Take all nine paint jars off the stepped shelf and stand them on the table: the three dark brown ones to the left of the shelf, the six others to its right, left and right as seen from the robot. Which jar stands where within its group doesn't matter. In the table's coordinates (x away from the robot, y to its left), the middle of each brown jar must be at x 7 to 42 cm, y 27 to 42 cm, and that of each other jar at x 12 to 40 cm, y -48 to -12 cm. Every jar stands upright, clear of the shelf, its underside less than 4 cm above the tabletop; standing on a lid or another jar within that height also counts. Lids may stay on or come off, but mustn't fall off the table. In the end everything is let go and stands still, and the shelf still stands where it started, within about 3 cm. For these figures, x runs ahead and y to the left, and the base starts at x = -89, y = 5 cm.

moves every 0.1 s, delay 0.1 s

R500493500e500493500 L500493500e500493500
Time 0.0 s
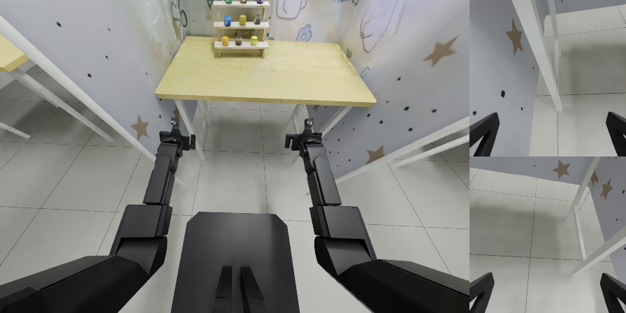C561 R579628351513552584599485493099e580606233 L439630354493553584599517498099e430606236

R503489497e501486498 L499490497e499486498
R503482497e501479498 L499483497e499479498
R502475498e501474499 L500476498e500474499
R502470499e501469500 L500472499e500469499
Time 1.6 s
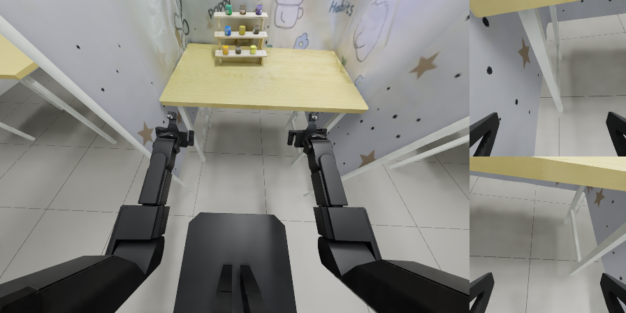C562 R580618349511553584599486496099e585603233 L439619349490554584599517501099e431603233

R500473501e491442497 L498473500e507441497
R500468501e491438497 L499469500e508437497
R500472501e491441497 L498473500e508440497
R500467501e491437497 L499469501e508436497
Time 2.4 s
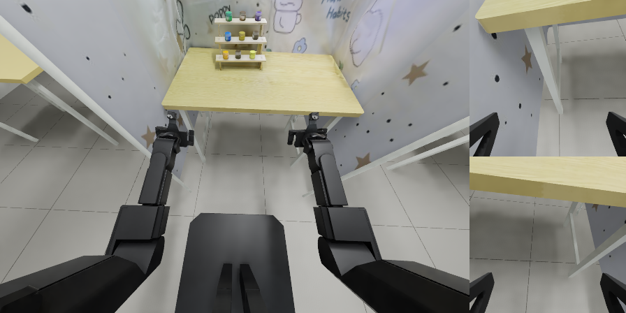C561 R577619349512553584599486495099e582604232 L436620349490554584599517501099e428605232

R500469501e491438497 L499469500e508437497
R501472501e491441497 L498473500e507440497
R500468501e491437497 L499469500e508436497
R501471501e491440497 L499472500e508439497
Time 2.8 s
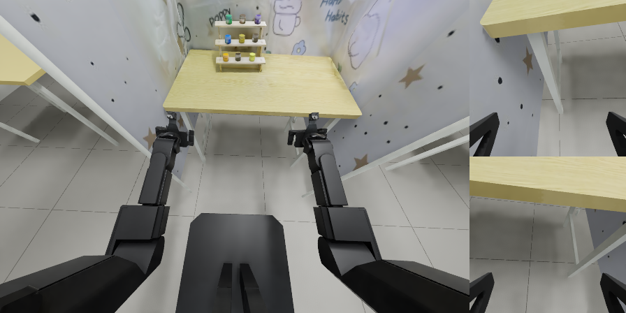C561 R585621349511554584599486496099e590606232 L444623349490554583599517501099e436607232

R500474502e491443497 L499475501e508442497
R501470501e491439497 L499471500e508438497
R501473501e491442497 L498474500e508441497
R501469501e491438497 L499469500e508437497
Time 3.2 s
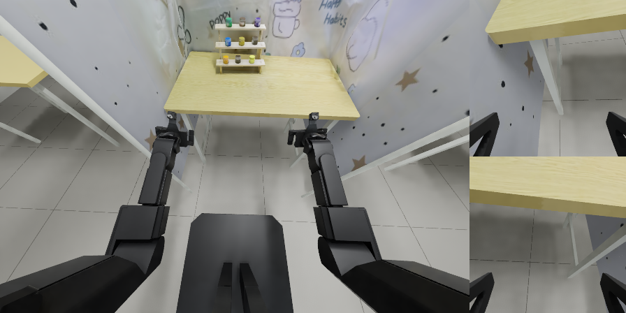C561 R577618351511553584599486496099e583604234 L437620351490554584599517501099e429604234

R501472501e491441497 L498473500e508440497
R500467501e491437497 L498469500e508436497
R501471501e491440497 L498472500e507439497
R500474502e491443497 L498475501e508442497
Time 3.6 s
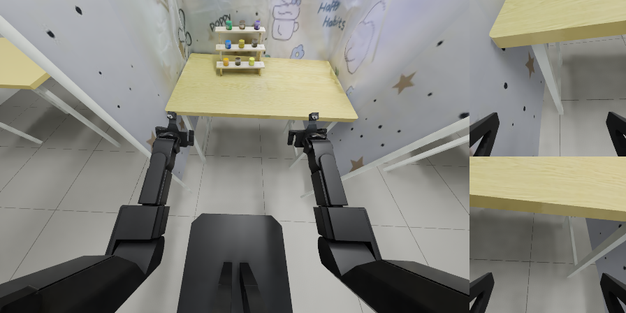C562 R578620347513554583599486494099e581605230 L437621350492554584599517499099e427605233

R501470501e491439497 L499471500e508438497
R501473501e491442497 L498474500e508441497
R501469501e491438497 L499469500e508437497
R501472501e491441497 L498473500e508440497
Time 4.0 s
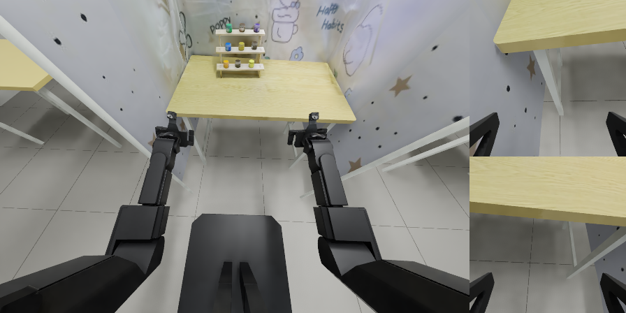C561 R578615348512553584599486496099e583600231 L437616348490554584599517501099e429601231

R500468501e491437497 L499469500e508436497
R501471501e491440497 L498473500e508439497
R500474502e491443497 L499475501e508442497
R501475501e491443497 L498477500e508443497
